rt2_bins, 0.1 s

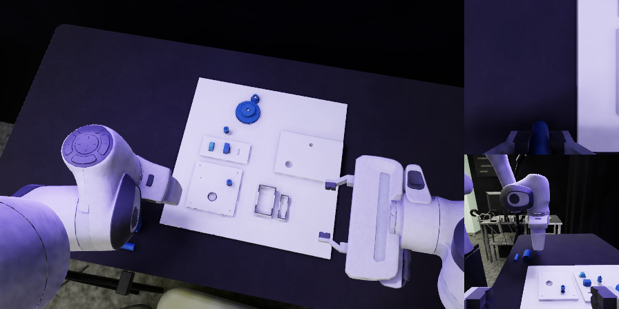R 449 -185 210, -1 95 -31, 100 2 0, 77. L 431 185 70, 0 1 -100, 2 -100 -1, 15. Camera 305 -50 807, 33 7 -94, 22 -98 0

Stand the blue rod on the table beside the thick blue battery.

0 128 128 128 128 128 128 0 127 130 125 128 128 128 253
